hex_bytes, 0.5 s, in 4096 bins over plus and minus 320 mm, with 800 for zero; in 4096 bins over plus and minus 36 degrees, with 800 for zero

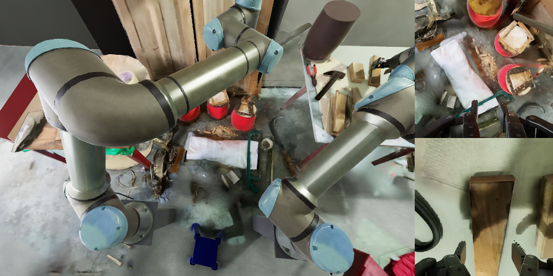R 904 712 683, 20 87 45, -91 0 40, 63. L 104 589 541, 0 100 0, 60 0 80, 30. Camera 1292, -3 92 39, 100 4 0

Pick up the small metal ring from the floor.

79588855A8EF9939EFAE7800800800800800800A8D
